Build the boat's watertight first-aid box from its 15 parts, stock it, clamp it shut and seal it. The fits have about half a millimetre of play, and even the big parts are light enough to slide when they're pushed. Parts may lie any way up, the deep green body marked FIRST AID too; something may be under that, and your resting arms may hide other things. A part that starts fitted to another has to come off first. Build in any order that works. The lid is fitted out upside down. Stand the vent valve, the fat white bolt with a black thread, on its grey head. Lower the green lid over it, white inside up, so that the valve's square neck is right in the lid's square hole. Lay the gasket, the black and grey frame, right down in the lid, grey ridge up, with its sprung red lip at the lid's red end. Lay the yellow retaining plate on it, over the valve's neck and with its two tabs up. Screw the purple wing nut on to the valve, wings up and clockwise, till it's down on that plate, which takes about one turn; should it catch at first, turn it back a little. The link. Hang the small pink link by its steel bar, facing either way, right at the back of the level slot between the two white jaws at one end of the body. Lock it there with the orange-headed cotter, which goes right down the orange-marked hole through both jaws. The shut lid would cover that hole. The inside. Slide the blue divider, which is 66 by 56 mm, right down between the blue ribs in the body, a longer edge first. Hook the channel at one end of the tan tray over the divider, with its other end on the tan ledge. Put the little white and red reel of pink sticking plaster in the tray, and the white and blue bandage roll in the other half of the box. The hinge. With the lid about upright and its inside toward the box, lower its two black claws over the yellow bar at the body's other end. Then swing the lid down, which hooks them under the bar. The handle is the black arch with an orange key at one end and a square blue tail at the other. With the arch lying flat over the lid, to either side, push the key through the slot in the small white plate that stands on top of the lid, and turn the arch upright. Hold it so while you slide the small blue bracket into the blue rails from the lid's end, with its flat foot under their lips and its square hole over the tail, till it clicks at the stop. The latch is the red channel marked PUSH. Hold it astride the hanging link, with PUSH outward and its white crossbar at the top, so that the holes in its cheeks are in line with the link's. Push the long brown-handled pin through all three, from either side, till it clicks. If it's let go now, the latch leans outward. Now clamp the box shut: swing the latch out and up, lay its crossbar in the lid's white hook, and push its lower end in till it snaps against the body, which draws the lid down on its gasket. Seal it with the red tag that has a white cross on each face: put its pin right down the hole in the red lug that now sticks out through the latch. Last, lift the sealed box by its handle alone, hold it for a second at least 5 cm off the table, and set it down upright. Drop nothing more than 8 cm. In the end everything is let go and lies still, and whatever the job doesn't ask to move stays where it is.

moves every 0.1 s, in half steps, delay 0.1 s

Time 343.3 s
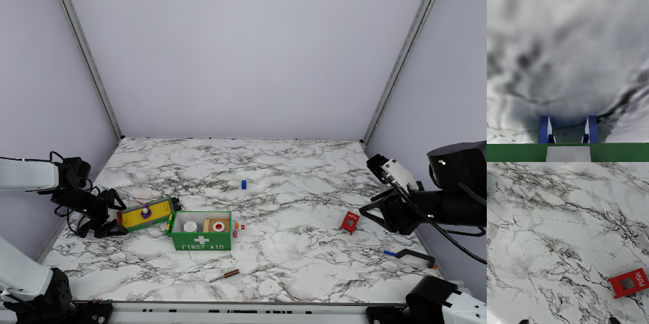C541 R573609335457570557579499561044 L415659359547586521461499592094

L499504506
L497500507
L496500505
L496500503
